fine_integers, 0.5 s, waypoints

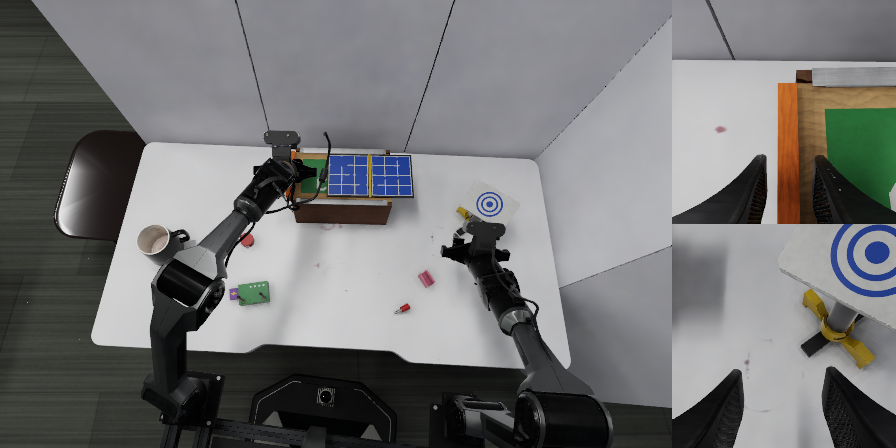R 379 -304 147, 71 1 -71, 0 -100 -1, 43. L 530 131 166, 58 2 -82, 3 -100 0, 25. Camera 52 -18 996, 37 3 -93, 7 -100 0
37869,-30418,14664,-28964,1,-12018,4345,52969,13067,16560,-29804,-501,-9458,2524

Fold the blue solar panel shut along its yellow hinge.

41033,-23018,15020,-24717,4322,-12158,4028,52952,13100,16525,-29802,-547,-9450,2616
